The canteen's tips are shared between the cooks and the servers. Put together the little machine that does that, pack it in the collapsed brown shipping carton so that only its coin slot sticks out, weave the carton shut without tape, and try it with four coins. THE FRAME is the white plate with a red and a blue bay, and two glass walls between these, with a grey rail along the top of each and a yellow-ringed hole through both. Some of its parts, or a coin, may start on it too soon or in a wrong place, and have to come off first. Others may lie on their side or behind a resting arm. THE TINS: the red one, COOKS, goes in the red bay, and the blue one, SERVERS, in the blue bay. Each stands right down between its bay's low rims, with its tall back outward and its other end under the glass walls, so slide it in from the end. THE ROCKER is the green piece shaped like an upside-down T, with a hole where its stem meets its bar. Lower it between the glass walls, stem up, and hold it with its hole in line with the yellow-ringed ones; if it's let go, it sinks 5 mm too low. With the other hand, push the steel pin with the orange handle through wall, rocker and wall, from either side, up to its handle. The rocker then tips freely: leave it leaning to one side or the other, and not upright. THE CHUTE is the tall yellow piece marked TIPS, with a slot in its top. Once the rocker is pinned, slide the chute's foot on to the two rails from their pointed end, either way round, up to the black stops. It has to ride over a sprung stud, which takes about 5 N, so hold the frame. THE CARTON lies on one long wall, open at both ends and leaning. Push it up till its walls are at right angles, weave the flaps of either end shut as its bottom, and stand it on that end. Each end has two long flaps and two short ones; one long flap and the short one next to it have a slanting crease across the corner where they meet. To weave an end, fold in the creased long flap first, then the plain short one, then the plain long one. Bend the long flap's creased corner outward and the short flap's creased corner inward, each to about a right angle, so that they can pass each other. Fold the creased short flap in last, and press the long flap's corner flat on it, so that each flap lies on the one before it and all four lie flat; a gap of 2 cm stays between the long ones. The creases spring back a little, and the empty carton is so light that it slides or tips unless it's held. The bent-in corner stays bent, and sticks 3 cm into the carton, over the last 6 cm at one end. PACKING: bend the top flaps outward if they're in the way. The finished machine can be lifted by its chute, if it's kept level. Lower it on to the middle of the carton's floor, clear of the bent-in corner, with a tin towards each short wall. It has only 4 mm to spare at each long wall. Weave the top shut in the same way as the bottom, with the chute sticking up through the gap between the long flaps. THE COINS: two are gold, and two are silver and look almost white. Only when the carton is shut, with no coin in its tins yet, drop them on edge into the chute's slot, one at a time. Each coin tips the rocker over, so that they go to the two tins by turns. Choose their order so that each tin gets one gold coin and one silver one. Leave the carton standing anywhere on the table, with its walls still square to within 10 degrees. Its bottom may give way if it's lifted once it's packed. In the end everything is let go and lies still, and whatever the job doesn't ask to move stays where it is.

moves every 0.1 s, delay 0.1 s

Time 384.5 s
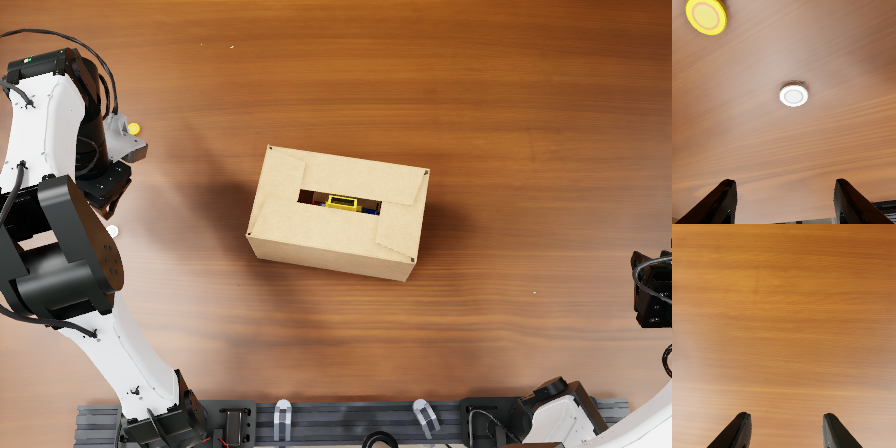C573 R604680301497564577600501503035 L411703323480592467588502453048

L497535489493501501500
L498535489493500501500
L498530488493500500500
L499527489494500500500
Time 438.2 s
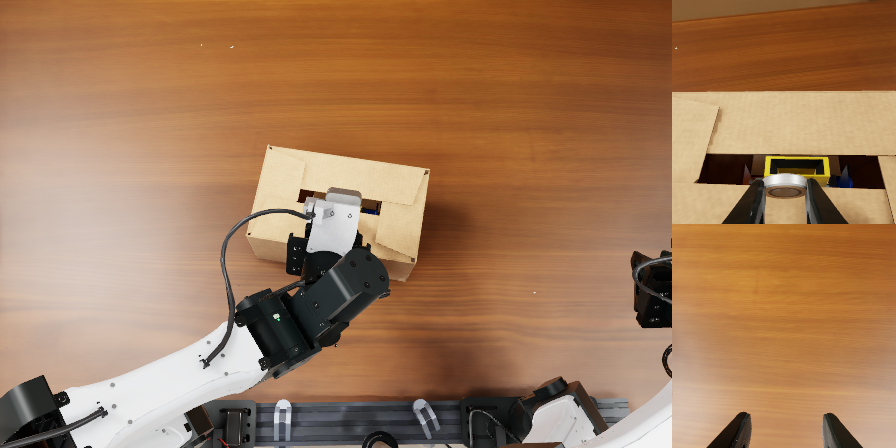C573 R604680301497564577600501503035 L502683316510547588599503487021

L510495513503502497500
L508498511502502497500
L505501507
L504504504
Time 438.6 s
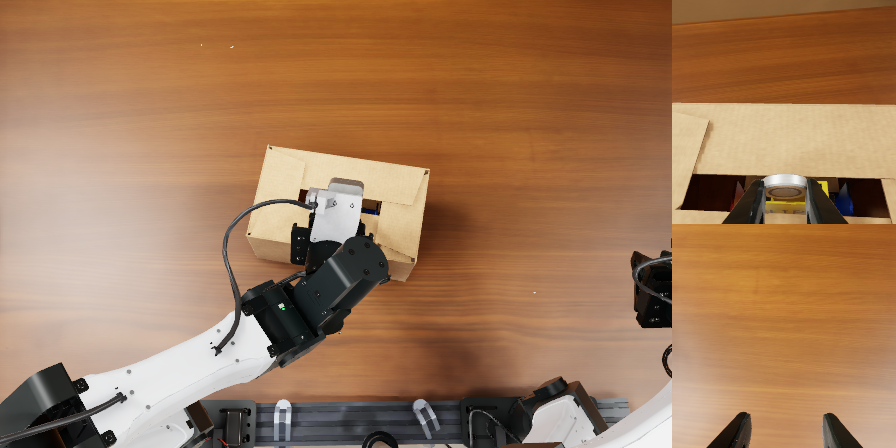C573 R604680301497564577600501503035 L503684320512545588599501486021

L503507502
L501510501
L500510501
L500508501
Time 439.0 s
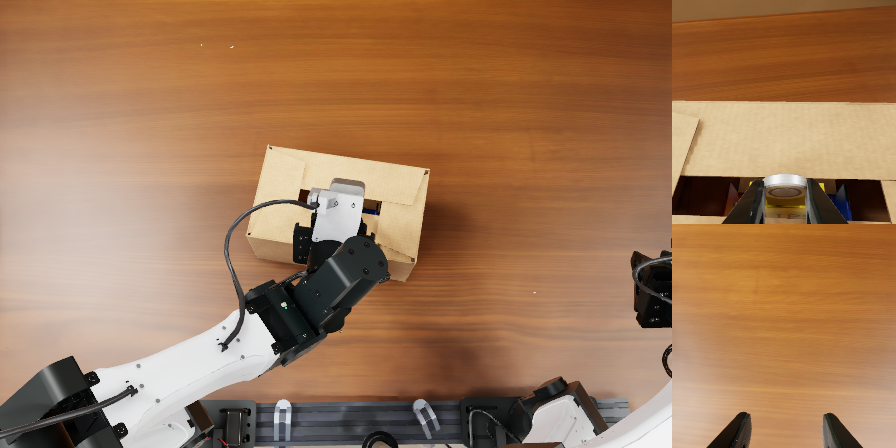C573 R604680301497564577600501503035 L504686320513545588599500486021

L501504501
hold
hold
hold
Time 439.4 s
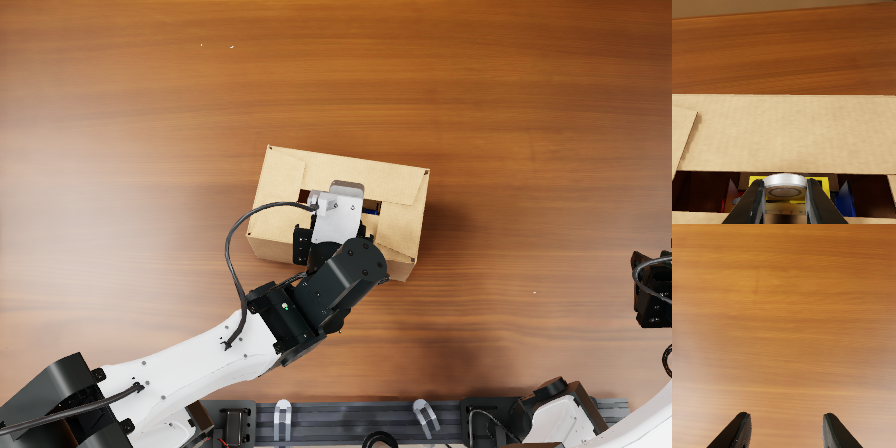C573 R604680301497564577600501503035 L504687320513545588599500486021

hold
hold
hold
hold
L500500500500500500514
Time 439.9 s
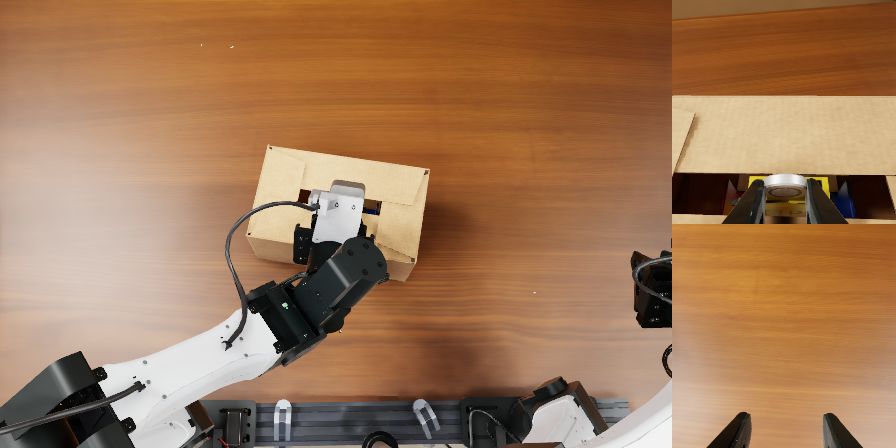C573 R604680301497564577600501503035 L504687320513545588599501485021

L500500500500500500512
L500500500500500500506
hold
hold
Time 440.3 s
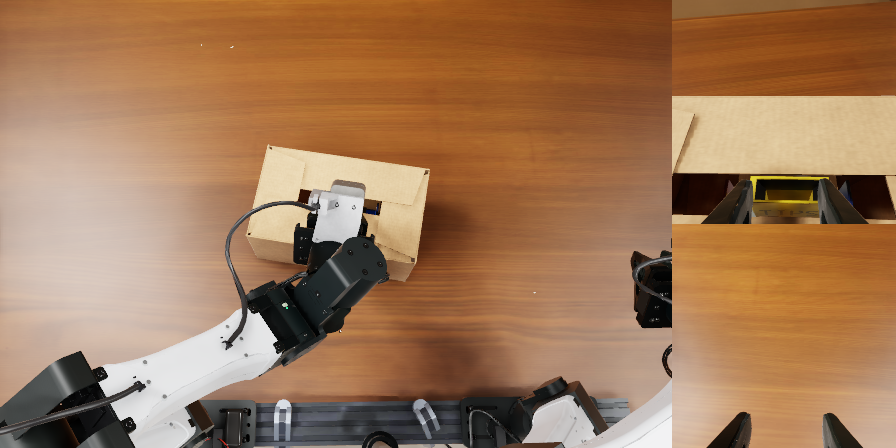C573 R604680301497564577600501503035 L504687320513545588599501485033

hold
L501474498502500497500
L503448496504500494500
L502440493505500493500
